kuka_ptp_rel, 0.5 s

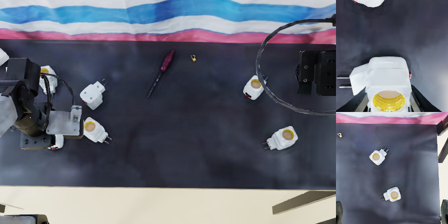R joints 16 77 100 -83 7 14, 277 -249 314, 50 2 -86, 2 -100 -1, 98. L joints 2 86 51 -54 0 86, 241 317 48, 1 0 -100, -99 -11 -1, 36. Camera -7 13 855, 36 2 -93, 1 -100 -2

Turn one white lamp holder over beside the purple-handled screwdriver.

R: PTP_REL {A1 3.82, A2 -17.15, A3 -26.99, A4 28.49, A5 -15.84, A6 -11.29}
R: GRIP(91.5)
L: PTP_REL {A1 0.13, A2 -26.49, A3 -7.33, A4 2.46, A5 5.68, A6 -5.83}
L: GRIP(0.0)
